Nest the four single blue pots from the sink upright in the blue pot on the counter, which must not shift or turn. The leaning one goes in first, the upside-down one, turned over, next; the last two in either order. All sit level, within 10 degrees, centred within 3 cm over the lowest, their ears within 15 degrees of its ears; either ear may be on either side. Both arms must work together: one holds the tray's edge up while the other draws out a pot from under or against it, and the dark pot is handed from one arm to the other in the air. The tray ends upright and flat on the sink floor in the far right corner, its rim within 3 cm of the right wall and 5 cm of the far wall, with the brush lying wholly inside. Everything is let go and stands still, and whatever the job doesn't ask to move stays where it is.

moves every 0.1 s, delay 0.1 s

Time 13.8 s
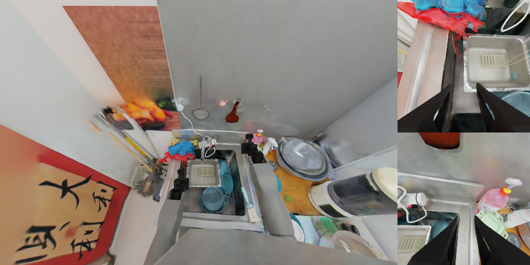C552 R586677363508557581599486500032e578652211 L473723311506580560600493499050e462647175 E500551

R500500500500500500496 L504512492498499499495
L504510494498500499495e494500500
L504509495e492500500
L503508496
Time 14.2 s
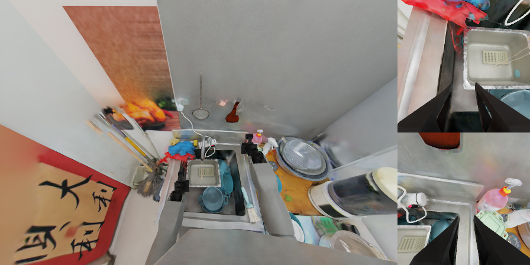C552 R586677363508557581599486500029e578652211 L474727308507581558600491501045e462647175 E500551

L500508496499500500500
L501508496
L502508496
L501505497
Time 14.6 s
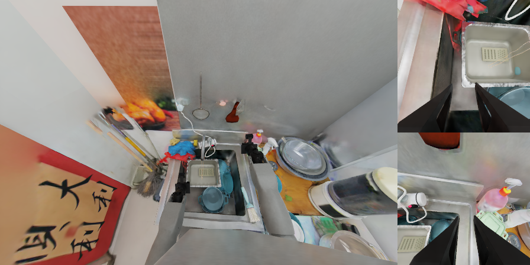C552 R586677363508557581599486500029e578652211 L475730307507582557600491500045e461647175 E500551

L501503498e494500501
Le494500501
hold
hold
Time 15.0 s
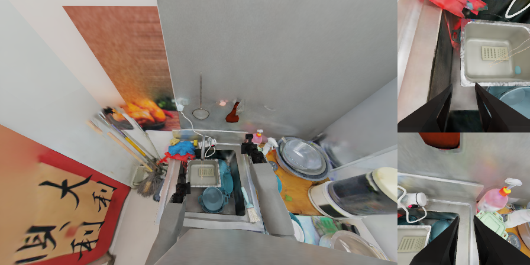C552 R586677363508557581599486500029e578652211 L476731306507582557600491500045e460647174 E500551

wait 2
R499501500e501500500
R495502500500500502500e503500499
R489504499500499504500e505500499
R484507499500498506500e508499498
R483511498500499508500e511499497
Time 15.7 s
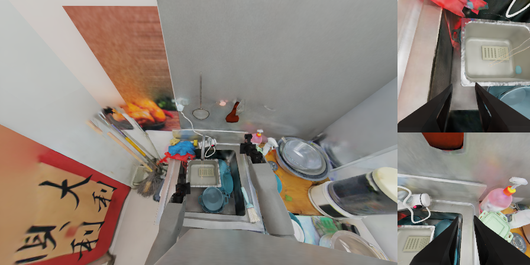C552 R583678363505557582600491500029e579652211 L475731306507582557600491500045e460647174 E500551

R481515495499499509500e514498496
R479518493498499510500e517498495
R478522490497500511500e518497495
R478524487496501512500e520497495
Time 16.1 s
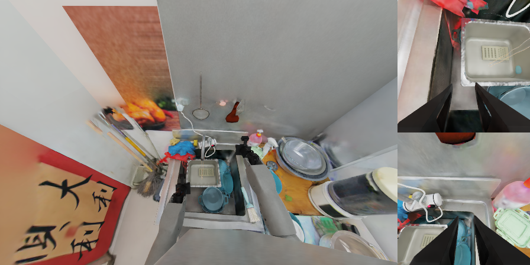C552 R574683362495558581600506502029e584652210 L475731306507582557600491500045e460647174 E500551

R479527484495502513500e521496494
R481531480493502513500e522496494
R484534477491503513500e522495494
R486536474490504512500e522494494
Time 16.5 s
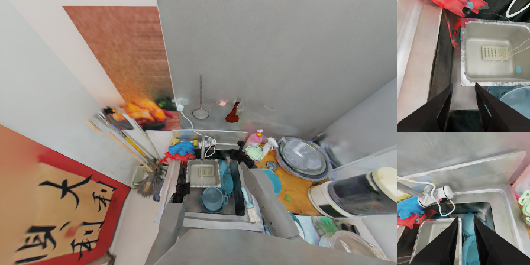C552 R564693356485562577597526498029e592650208 L475731306507582557600491500045e460647174 E500551

R488537470489505512500e522494494
R491538467487506511500e522494494
R494539465486506509500e522493495
R497538465486506508500e521493495
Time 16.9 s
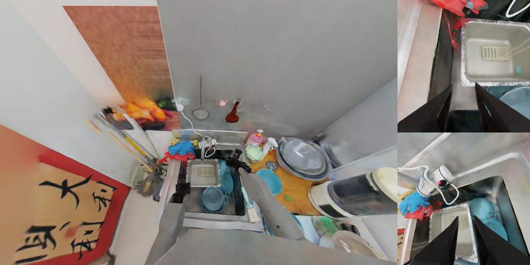C552 R557707344478571567590542485029e599648206 L475731306507582557600491500045e460647174 E500551

R499535465486507507500e519493495
R501533465487507506500e517494495
R501529466488506505500e516494496
R503526469488505504500e514494496
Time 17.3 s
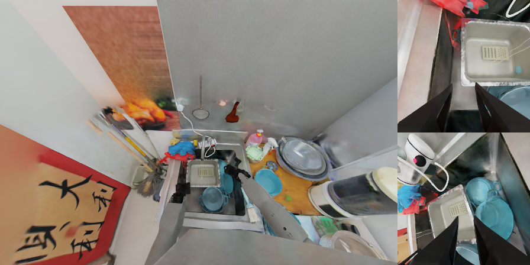C552 R555720331475580555582547469029e606646204 L475731306507582557600491500045e460647174 E500551

R504521474490504503500e511495497
R504515482493503502500e508497498
R503509489496502500500e505498499
R502505494e503499499
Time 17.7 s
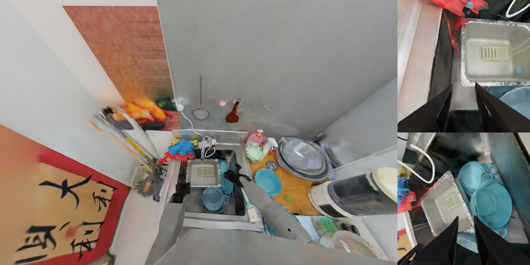C552 R555727322474585546579546459029e610644203 L475731306507582557600491500045e460647174 E500551

R501502498
hold
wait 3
L500509505
L501518511499500499500
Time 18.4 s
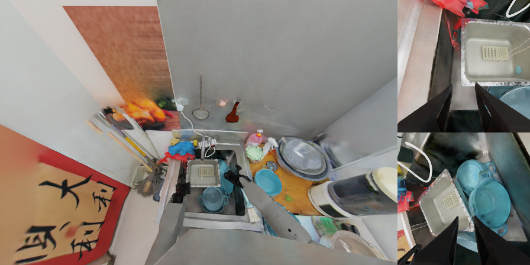C552 R555728321475585546579546458029e610644203 L475732306507582557600491500045e460647175 E500551

L502526517
L502528523
L502519518
L504519516
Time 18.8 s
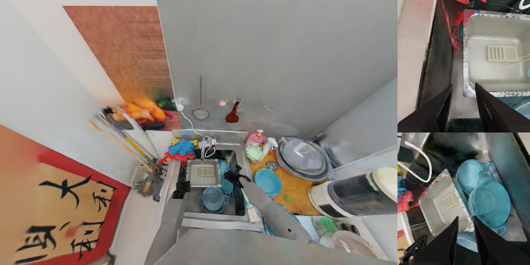C552 R556728321475585545579546458029e610644203 L474742312507582556600492500045e460649184 E500551

L505520517
L504522511
L505515513
L505512513
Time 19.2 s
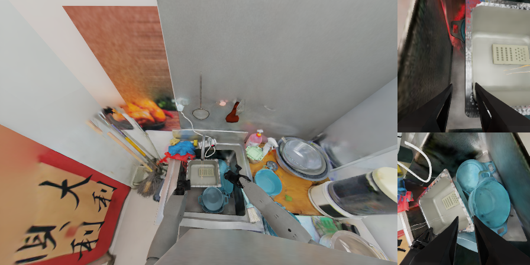C552 R556728321475585545579546458029e610644203 L474750316507583556600491501045e461651192 E500551

L505512511e497503517
L505509507e496502512
L504507506
L499506505
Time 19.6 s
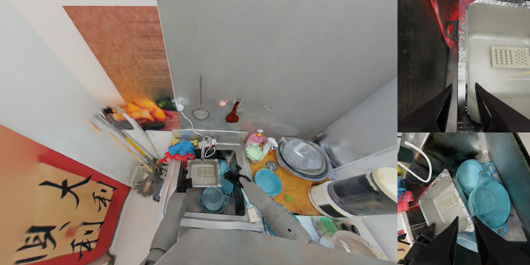C552 R556728321475585545579546458029e610644203 L477754320508582556599490500045e461652197 E500551

L499506505
L501505506
L502505505500499500495
L503504505500499500495
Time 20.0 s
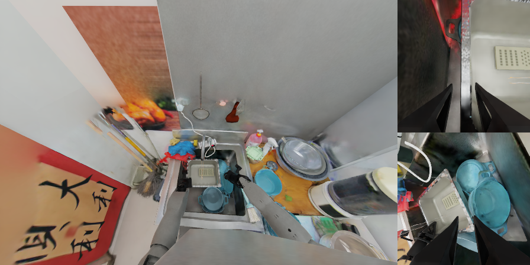C552 R556728321475585545579546458029e610644203 L476756321507582556600491501044e461652200 E500551

L502503503500500500485e496500505
L502501502500500500488e495500503
L501500501500501500482
L499500500500500500490
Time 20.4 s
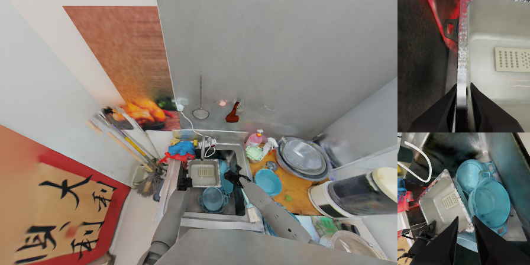C552 R556728321475585545579546458029e610644203 L477757322508582556600490501024e460653202 E500551

L499500500500500500494
L497500501
L498500500
L498500501
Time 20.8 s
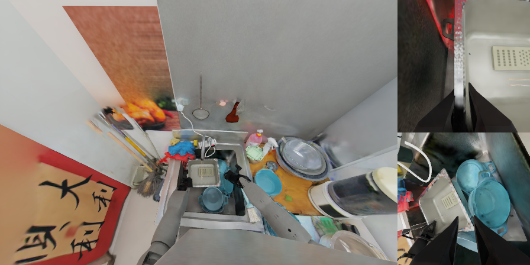C552 R556728321475585545579546458029e610644203 L478757322509582556599489500018e460653202 E500551

L498500501500499501489
L498500500500500500489
L499500500500500500490
hold
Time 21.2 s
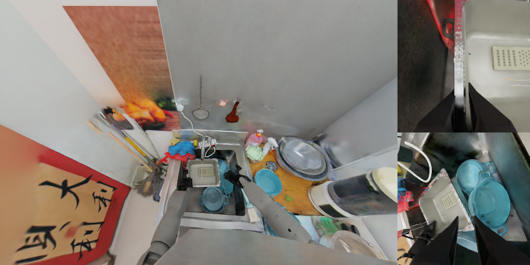C552 R556728321475585545579546458029e610644203 L478757322509582556599489501018e460653202 E500551

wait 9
L498500501
hold
hold
hold
L498496501500500499490
L498492502499500498490
R499504501 L497488502497499496490
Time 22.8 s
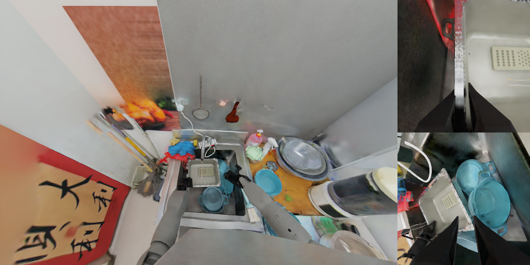C552 R556728321475585545579546458029e610644203 L478757322510583555599487501017e460652202 E500551

R499508502 L496484503497499494490
R499518504501500500500 L496481505498500493485
R498523509 L499479506498500491486
R496530510502500500500 L501479506498500491486
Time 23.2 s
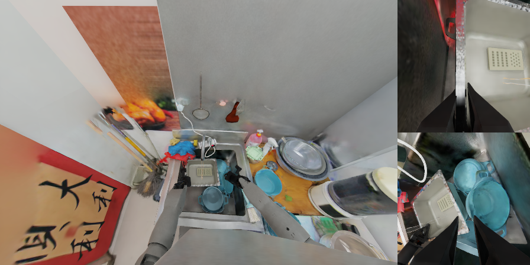C552 R557734321475586546579545458029e609645205 L476753321514585550598482503015e458652200 E500551

R495532512 L500477509500499491490
R496524509 L499481510501500494490
R496519510501501499500 L499483510502500494490
R495517511 L499485510501500495490
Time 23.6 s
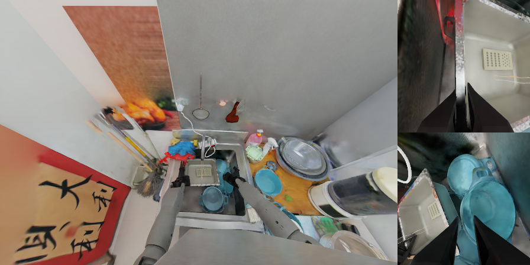C552 R556745324476585546579545458029e604647210 L476749321521586546597474505014e457652199 E500551

R495518511 L499485510501500495490
R494514509 L498487510502500497490
R495510508 L499489510503500498490
R495507508 L499490510503500498490
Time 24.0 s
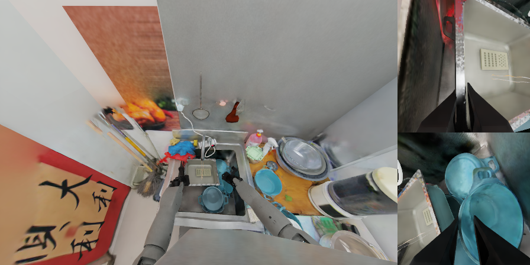C552 R555752327477585547579545458029e600648215 L476747321523586545596472505014e457652199 E500551

R496507506 L500490510503500498490
R496504504 L499490510503500498490
R496504504 L499490510503500498490
R496504504 L500492508
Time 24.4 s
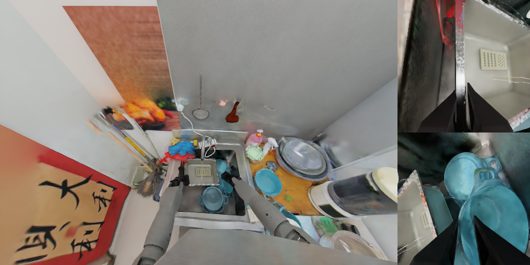C552 R555754329476585548579545458029e597648218 L476746322524586545596471505014e456652199 E500551

R496505505 L500495506e493500501
R496503504501500500492 L501496504e492500501
R497503503501499500492 L501497503
R498501502500499500487 L505499499
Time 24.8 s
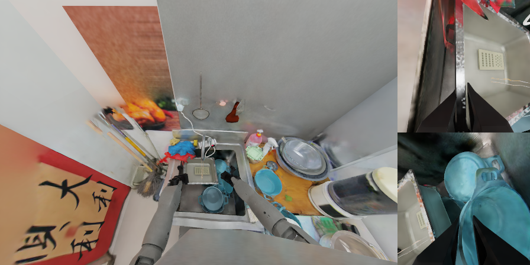C552 R554756330476584548578546459023e596649219 L474745324523585547596471505014e454652200 E500551

R500501500500500500491 L506500498
R501501500500500499495 L506500498
R501501499 L506500498
L504500499
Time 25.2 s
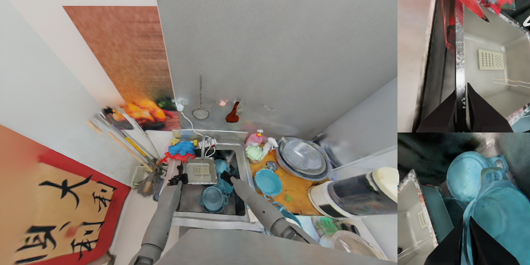C552 R552755331475584549578547459012e595649220 L473745324523585548596471505014e454652200 E500551

L503501499
R501501499499500500495 L502500499
R501501499499500500495
R501501499500500500495
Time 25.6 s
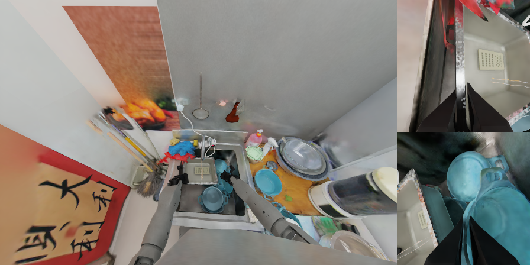C552 R552755331475584549578547459011e595649220 L474745324524585547596471505014e454652200 E500551

hold
hold
R501501500500500499490
hold
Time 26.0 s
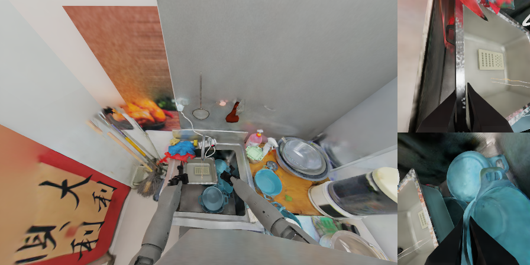C552 R552755331475584549578547459011e595649220 L474745324524585547595471505014e454652200 E500551

hold
R502500500
R503500500
R502500500
R502500500
R502500500
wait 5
R500499500500498500490
R499497501500495500490
R499492503500493500490
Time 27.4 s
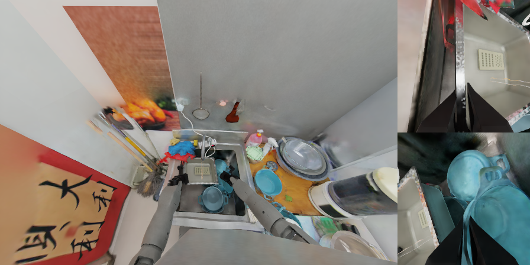C552 R551755330474584548579547461010e596649220 L474745324524585547595470505014e454652200 E500551

R499488505500492500491
R500480508500494500491
R501472512501496500492
R502465513
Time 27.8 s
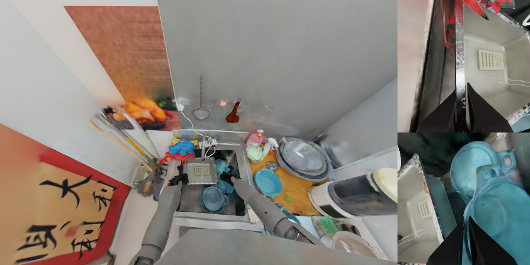C552 R550753328470585543583545468009e599648220 L474745324524585547595470505014e454652200 E500551

R502461512
R501460509
R498459507501500500492
R495458506502500499492
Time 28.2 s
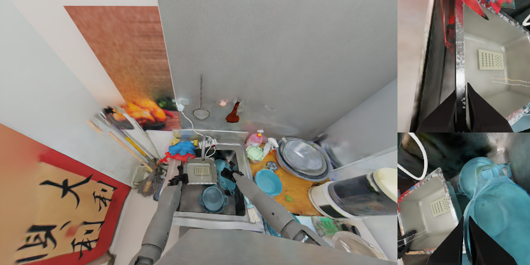C552 R550739331471585543584545469009e604646217 L474745324524585547595470505014e454652200 E500551

R493458506502500498492
R493465506 Le494500501
R492464506503500498492 Le493500501
R491460505504500497492
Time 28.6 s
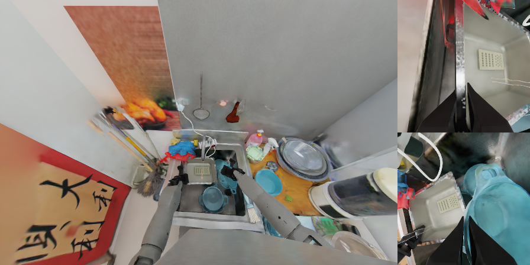C552 R549726331475586544586541469009e607645214 L475745323524585547595470505014e453652200 E500551

R490457504503500496492
R496457504504500494492 L498500501
R502456505504500492492
R506459505504501492492
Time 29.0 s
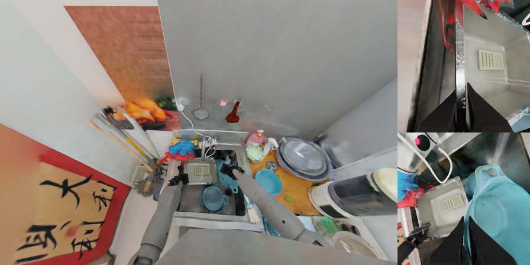C552 R547713330483587546590533470009e609645212 L474745324524585547595470504014e452652200 E500551

R514463504504501491492 L501501500500499500490
R510464502504500494492 L502501499499498499490
R508467499503499494492e501500493 L503501499
R515474499502501493492e498501491 L506503498498497497490e501500501
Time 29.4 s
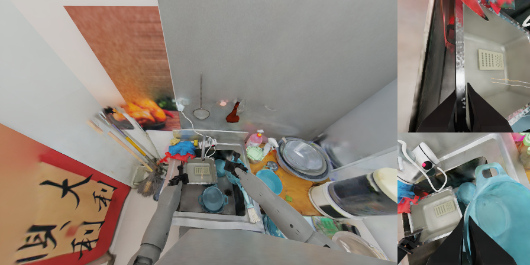C552 R557700331500587550593518469008e612643211 L474745324524585547595470506014e452652200 E500551

R520480498501502493492 L509503497497496496490e504500501
R515485497500502495492 L507503498497496496490
R519492494499505494492e427522463 L510503497497496495490
R522498490497506494492e431518469 L513503496496494494490
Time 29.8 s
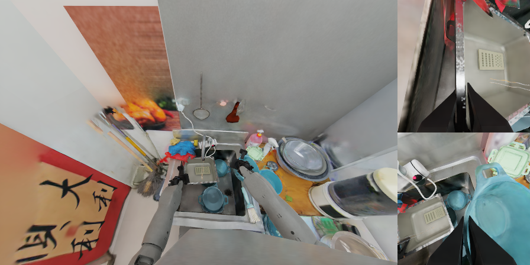C552 R570693332515584552594505465008e605646205 L476746323525585546594467512014e454652200 E500551

R528501489497507494492e438513475 L513503496496494494490
R520500493498506497492e455508484 L511502497498496495490
R516501496498505499492 L511501495497497494490
R516502498498504499492 L510500493495497494490e502500499
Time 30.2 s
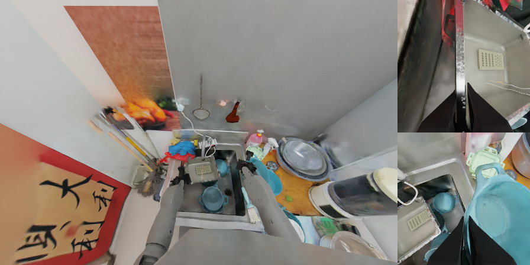C552 R582693328528584547590494457008e588650197 L479746323527585545590462519014e458652201 E500551

R525502499498505496492 L510499493494496494490e502500499
R519500499499504497492 L507499495497498496490
R513503498498503499492 L507496496497498495490
R517504498498503499492e482502502 L510494493495498494490
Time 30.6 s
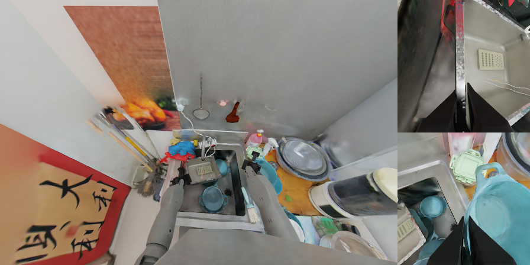C552 R593694327538582542586486452008e584651196 L480746321529586541587458526014e459652200 E500551

R528505497497505497492e483503503 L512492492493497492490e500500498
R515504500499503500492 L511495494496499494490e493500499
R511505501498501501492 L509494493496500495490
R518505501498502501492e490502506 L505493491494499495490
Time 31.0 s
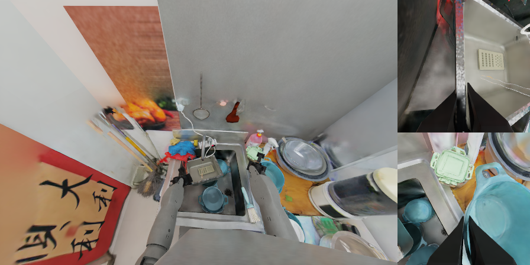C552 R604696324545581536582478447008e580651197 L484744319535587536583454532014e459652200 E500551

R526505500498503500492e489502507 L506490491494497493490e496500496
R528504499498504499492 L512485484494498491490e491499488
R518507501497502500492 L512480476494500491490
R506505504 L502478470496501494490
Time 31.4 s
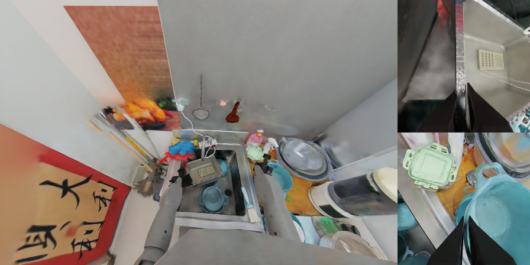C552 R617699322551581529578471444008e579652198 L485739314540587530578451539014e457652197 E500551

R500499506e484502506 L499478467499502496490e479493467
R494497506502499503492e479502504 L503483471500503496490e469493473
R487499505502499504492 L495482472502505498490
R482501507502498506492 L482480474504506501490
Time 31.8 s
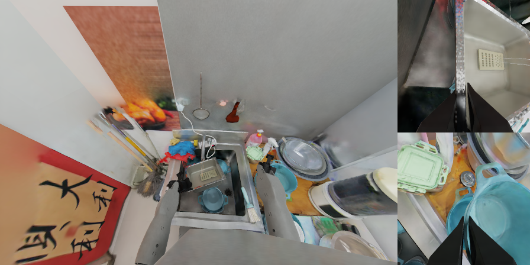C552 R622699321554580527576468443008e577652200 L485732304544585528577448538014e451650187 E500551

R487499506502498504492e485501503 L484481477504505501490e455487477
R495498504e483501504 L487482474504507501490e444483479
R498498502 L482480473506509503490e437478480
R495501502 L479480475507509503490e442476481
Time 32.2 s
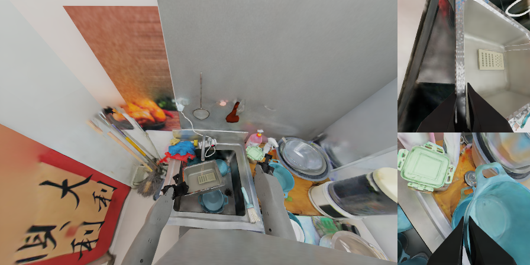C552 R619699323551581529577471444008e573652200 L480725297544585530580448529014e436645179 E500551

R499500501 L474481475508508503490e441472481
L473481473508509504490
Re488501503 L477484475506508503490
Re487501503 L476487475505508503490e453469488
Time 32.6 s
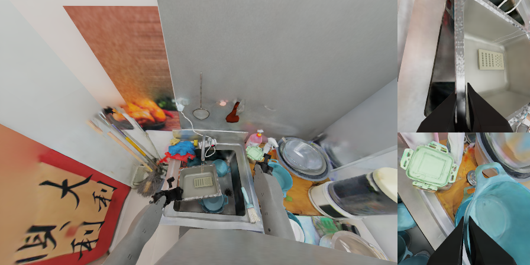C552 R618699323550581530578472445008e572652200 L470717289543583535585450515014e416635173 E500551

L475488477506507503490e453466490
R496501501 L474486480507507503490e456466491
L469488478507508503490e460464489
L467492476506508504490
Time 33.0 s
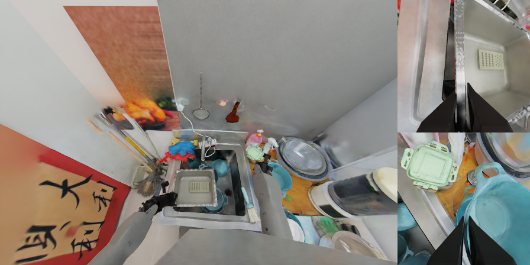C552 R617700323550581530578473444008e569652201 L462712282543581539588452503014e401624169 E500551

L474492479505506502490
L474494478503506501490
L470496478504506501490
L472497480503505501490
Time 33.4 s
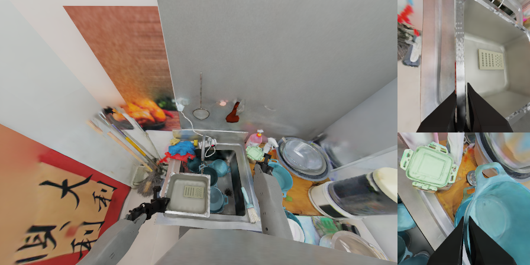C552 R618699323550581530578472444008e569652201 L451709276545579542589454492014e390613166 E500551

Re495500502 L469501479502505501490
Re495500502 L469503479501505500490
L471503480501504500490
L468505479500505501490
